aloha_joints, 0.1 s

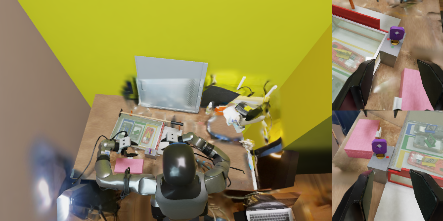R joints -49 -29 40 -10 30 33 43, 236 74 121, -3 89 -46, 100 3 -2, 43. L joints -34 91 -50 21 -61 -25 -79, 216 217 124, 3 -83 -56, -100 -8 6, 54. Camera -143 41 1156, 50 1 -87, -3 -100 -2
[-0.589, 1.587, -0.877, 0.374, -1.072, -0.444, -1.380, 0.66, -0.847, -0.507, 0.705, -0.167, 0.526, 0.573, 0.750, 0.52]

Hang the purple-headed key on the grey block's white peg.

[-0.569, 1.628, -0.866, 0.368, -1.099, -0.461, -1.346, 0.66, -0.829, -0.465, 0.735, -0.181, 0.506, 0.571, 0.703, 0.53]
